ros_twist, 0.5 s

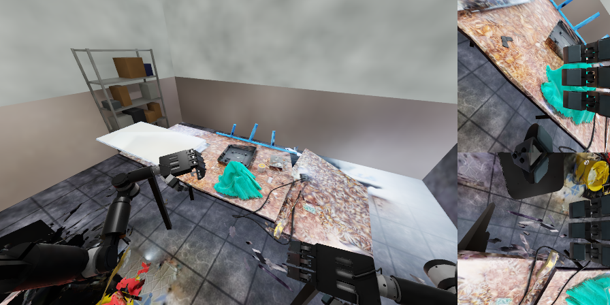R 201 -258 94, 24 -22 -94, -83 -54 -8, 65, tips -112 -57 136, -124 -130 138, -100 -151 138, -74 -168 130. L 582 165 148, 29 -9 -95, 78 -55 29, 46, tips -111 63 133, -111 116 134, -87 135 133, -63 154 127. Base. Camera 34 1 679, 83 0 -55, 0 -100 0

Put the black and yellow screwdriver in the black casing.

right_twist: {linear: {x: 0.000, y: 0.000, z: 0.000}, angular: {x: 0.00, y: 0.00, z: 0.00}}
right_gripper: {position: 0.064}
right_thumb: {thumb_x: 0.000, thumb_y: 0.000, thumb_z: 0.000}
right_index: {index_x: 0.000, index_y: 0.000, index_z: 0.000}
right_middle: {middle_x: 0.000, middle_y: 0.000, middle_z: 0.000}
right_ring: {ring_x: 0.000, ring_y: 0.000, ring_z: 0.000}
left_twist: {linear: {x: 0.000, y: 0.000, z: 0.000}, angular: {x: 0.00, y: 0.00, z: 0.00}}
left_gripper: {position: 0.046}
left_thumb: {thumb_x: 0.000, thumb_y: 0.000, thumb_z: 0.000}
left_index: {index_x: 0.000, index_y: 0.000, index_z: 0.000}
left_middle: {middle_x: 0.000, middle_y: 0.000, middle_z: 0.000}
left_ring: {ring_x: 0.000, ring_y: 0.000, ring_z: 0.000}
cmd_vel: {linear: {x: 0.050, y: -0.007}, angular: {z: 0.027}}
